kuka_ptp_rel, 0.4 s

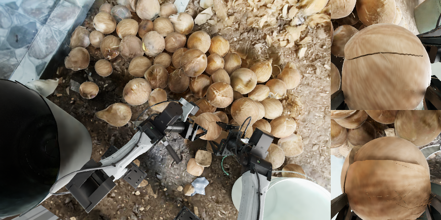R joints 15 104 77 -42 -43 83, 357 1 272, 8 72 -69, -84 -32 -44, 81. L joints -7 78 37 0 38 -34, 332 67 263, 52 -68 -52, -10 -65 75, 80. Camera 200 129 1099, 12 10 -99, 63 -78 0

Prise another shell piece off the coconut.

R: PTP_REL {A1 -0.20, A2 -0.42, A3 0.07, A4 -0.49, A5 -0.09, A6 -0.08}
R: GRIP(40.1)
L: PTP_REL {A1 0.07, A2 0.22, A3 0.76, A4 -2.16, A5 -0.18, A6 17.72}
L: GRIP(38.9)
